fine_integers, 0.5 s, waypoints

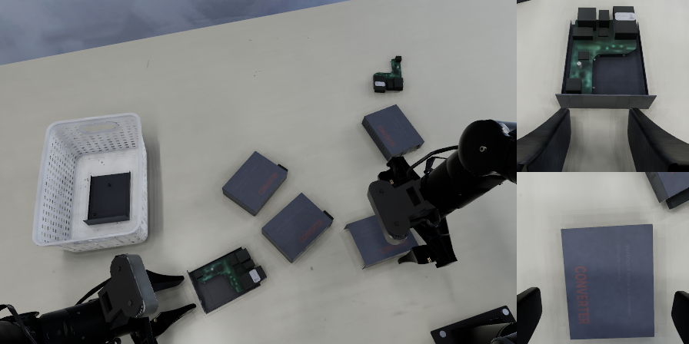R 203 -233 59, -2 21 -98, 100 -1 -2, 92. L 195 111 21, 17 -77 -62, -98 -22 1, 40. Camera 66 21 620, 45 -12 -88, -25 -97 0
20322,-23271,5930,-21112,-20962,-2010,9202,19463,11076,2132,18915,-14989,9065,3970

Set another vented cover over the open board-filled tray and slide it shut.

20335,-23600,5052,-21238,-21006,-2093,9272,19314,10643,2226,18784,-15052,9084,4014
